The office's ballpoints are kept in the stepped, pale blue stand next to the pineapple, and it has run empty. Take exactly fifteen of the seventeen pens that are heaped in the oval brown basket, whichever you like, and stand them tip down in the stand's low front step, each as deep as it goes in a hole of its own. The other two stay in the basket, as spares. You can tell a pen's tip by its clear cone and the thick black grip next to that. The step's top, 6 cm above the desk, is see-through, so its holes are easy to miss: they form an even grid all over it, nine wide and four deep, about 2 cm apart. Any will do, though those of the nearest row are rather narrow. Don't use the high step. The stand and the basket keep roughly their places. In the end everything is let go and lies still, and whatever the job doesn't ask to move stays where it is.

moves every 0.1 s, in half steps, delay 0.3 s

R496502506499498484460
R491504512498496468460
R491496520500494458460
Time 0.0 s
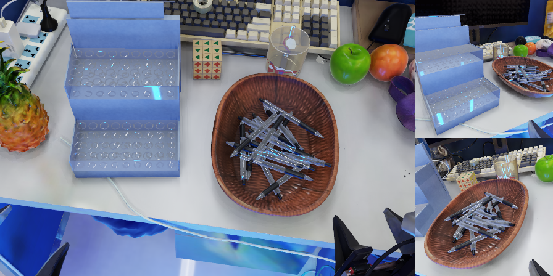C556 R562641316466521592592530527081 L456630305551502586586500449088

R491492524502494454467
R489494527502492454480
R487494529502492456493
R482494535502490456500
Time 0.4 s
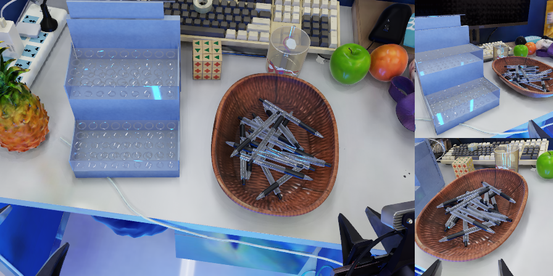C556 R560643318468532589595511530029 L456630305551502586586500449088

R480496539500488456500
R476496543500486458500
R474496545500486458500
R474498547500484458500
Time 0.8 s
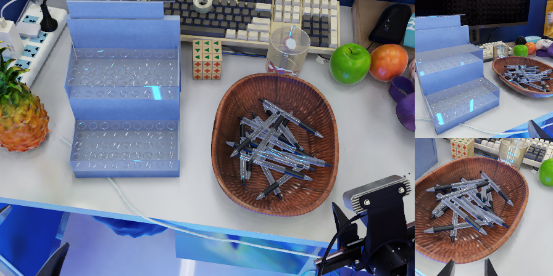C556 R556644324472543586592485537022 L456630305551502586586500449088

R474500547500484460500
R474500543498482460500
R476500541496482460500
R478502537494480460500
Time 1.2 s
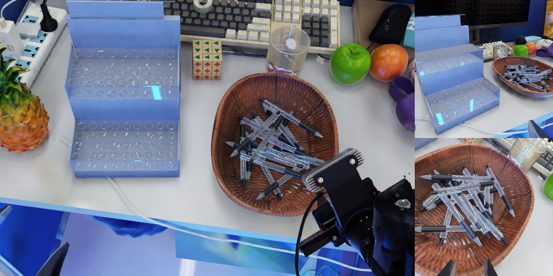C556 R551646332476554581580464547022 L456630305551502586586500449088

R478506531492480460500
R481506529492478460500
R483506527492478462500
R485508523490476461500
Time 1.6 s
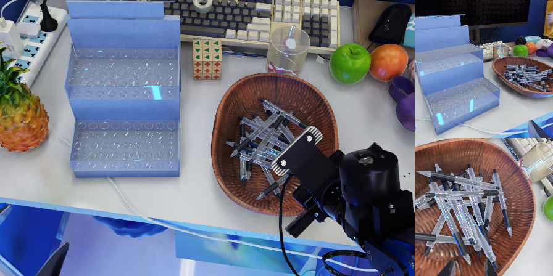C556 R546646341481563575560447559022 L456630305551502586586500449088

R485508521490474461500
R485506519488474463500
R487506519488474463500
R487506517488472463500
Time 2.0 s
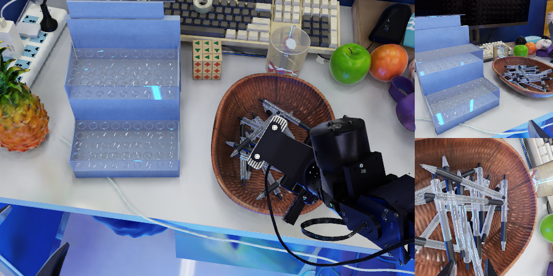C556 R543647346486571569540440569022 L456630305551502586586500449088

R489508513488470463500
R489506511486470465500
R491506512486470467500
R492506510486468467500
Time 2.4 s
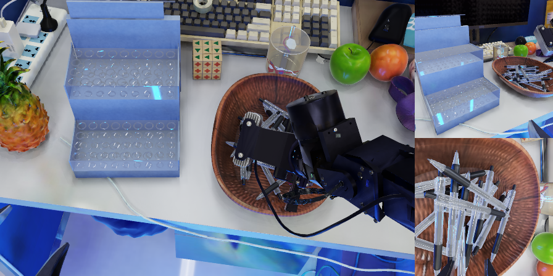C556 R540648350490578562514440579022 L456630305551502586586500449088

R492506508484468467500
R492506508484468469500
R494506506484466469500
R496506504481466471500
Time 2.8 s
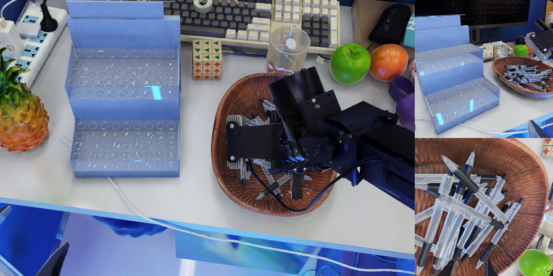C556 R537649354496585552485448584022 L456630305551502586586500449088

R496504502481466471500
R496504500481464473500
R496504500479464473500
R496504500479464475500
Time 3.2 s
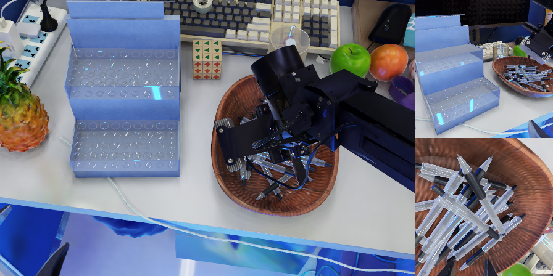C556 R536650356501590543460461583022 L456630305551502586586500449088

R498506498477464475500
R498506496477462477500
R498504494477462479500
R498502494475462481500
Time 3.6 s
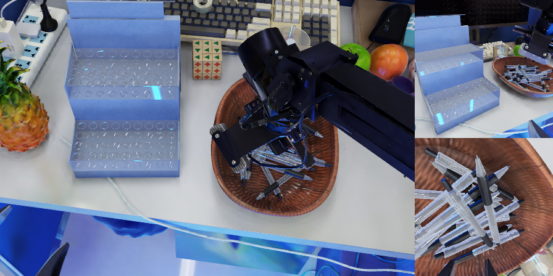C556 R535650358506594534440476577022 L456630305551502586586500449088

R498502494475462481500
R500504494477468483500
R500504494481472487500
R500502492486482491500
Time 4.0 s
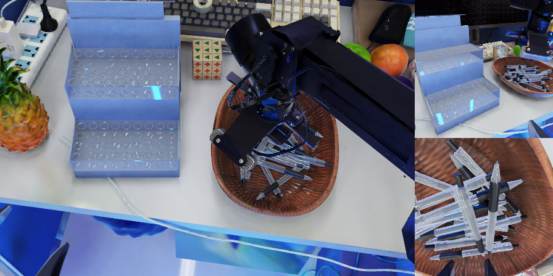C556 R533651360511596524423493563022 L456630305551502586586500449088

R503500490492492496500
R503500490
R503500490
R503500490
